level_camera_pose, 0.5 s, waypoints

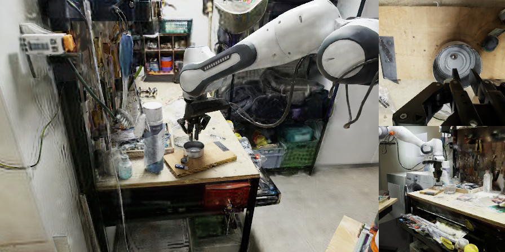R 21 470 859, -1 100 1, -89 -1 -45, 22. Camera 564, 0 44 90, 100 -1 0
R505618465499600501411499455022

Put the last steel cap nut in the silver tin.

R506617465500600500411500455022
